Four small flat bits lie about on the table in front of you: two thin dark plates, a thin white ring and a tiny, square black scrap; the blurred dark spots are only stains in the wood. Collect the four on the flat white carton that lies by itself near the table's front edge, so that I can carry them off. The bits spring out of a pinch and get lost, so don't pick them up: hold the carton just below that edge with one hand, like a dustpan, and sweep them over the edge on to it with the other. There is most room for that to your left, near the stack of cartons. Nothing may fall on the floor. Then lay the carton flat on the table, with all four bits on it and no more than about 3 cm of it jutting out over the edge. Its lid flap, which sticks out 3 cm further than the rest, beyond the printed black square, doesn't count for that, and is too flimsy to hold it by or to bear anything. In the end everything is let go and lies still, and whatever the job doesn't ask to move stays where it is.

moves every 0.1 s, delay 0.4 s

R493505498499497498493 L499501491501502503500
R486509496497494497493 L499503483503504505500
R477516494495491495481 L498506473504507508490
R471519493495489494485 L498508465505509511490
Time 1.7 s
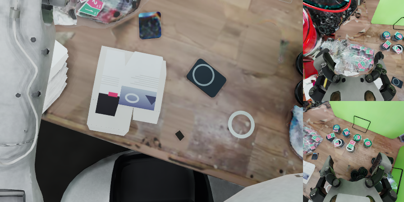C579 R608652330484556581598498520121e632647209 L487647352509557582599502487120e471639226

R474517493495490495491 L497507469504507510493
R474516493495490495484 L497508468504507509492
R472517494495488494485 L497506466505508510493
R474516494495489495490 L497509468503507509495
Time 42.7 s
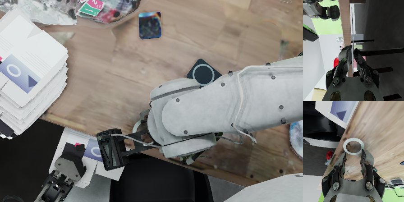C579 R531709262500600499470501596044e599612276 L494717250552513584496599486001e497640183

R487501492
R488501491
R488501491
R488501492
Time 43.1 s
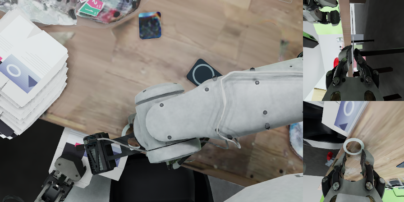C579 R526709260500600499471501596044e595612274 L494717250552513584496599487001e497640183

R488501492
R488502491
R487502491
R488501491
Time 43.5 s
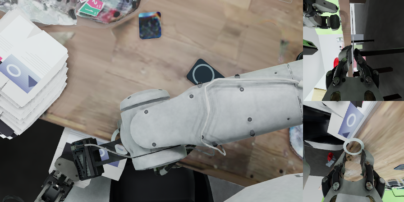C579 R521709258500600499470501595044e590613272 L494717250552513584496599487001e497640183

R488501491
R488501491
R488501491e491509489
R492501493e494509491
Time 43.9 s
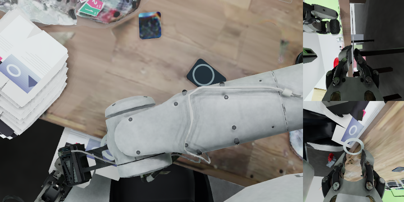C579 R515709255500600499471501596044e585615269 L494717250552513584496599487001e497640183

R493501493
R498491501
R503481507
R509486520499498502492
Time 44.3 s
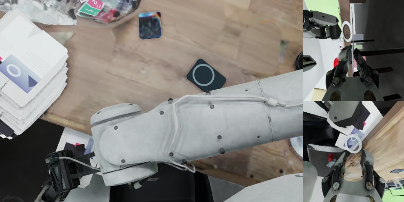C579 R512709252500600499471501596044e583616267 L494717250552513584496599487001e497640183

R513496530499497502492
R516501536500499502495
R510500523
R511500524500499501500
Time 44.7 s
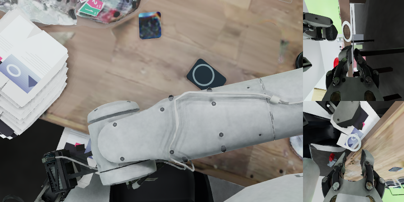C579 R513704257499600497468502595040e585614269 L494717250552513584496599487001e497640183

R511500527499497502500
R516501536499499502500
R511501525
R511501524500499501500e512502502
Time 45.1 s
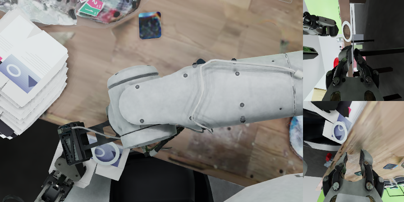C579 R517704268496600497466502594037e591612273 L494717250552513584496599487001e497640183

R511501528499497502500e514502503
R516502534499499502500
R511501523
R511500524500500502500
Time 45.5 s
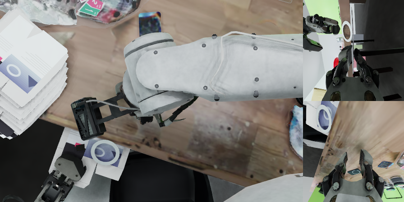C579 R520704277495600496463502593037e595611276 L494717250552513584496599487001e497640183

R512500528499498503500
R517501537
R511501525500500501500
R510500524499499501500
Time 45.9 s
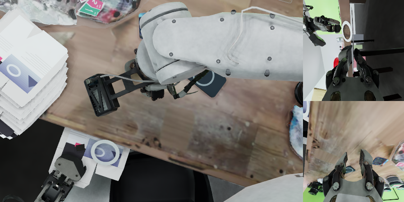C579 R524705287492599494461502592037e599610277 L494717250552513584496599487001e497640183

R513501529499498502500
R516501537500499502500
R511501524
R511500524500500501500
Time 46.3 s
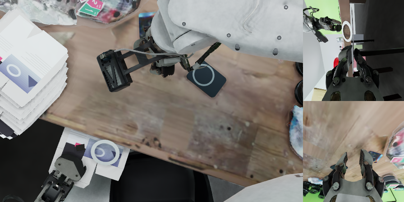C579 R529705299490599492458503591037e601608278 L494717250552513584496599487001e497640183

R510500524499498502500
R513501527
R510501521500499501500
R506501514
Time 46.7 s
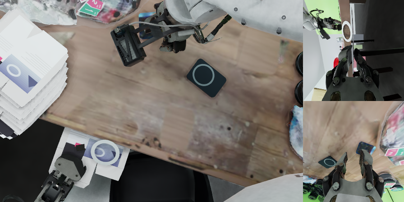C579 R533705310487599491456502590037e600607279 L494717250552513584496599487001e497640183

R507504512
R505506509
R504507506
R503507504499499500500
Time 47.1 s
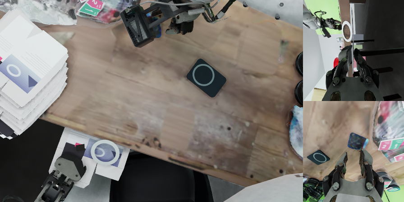C579 R536706319485599491455502589037e597607278 L494717250552513584496599487001e497640183

R503506504
R506505506
R505503505
R503503502
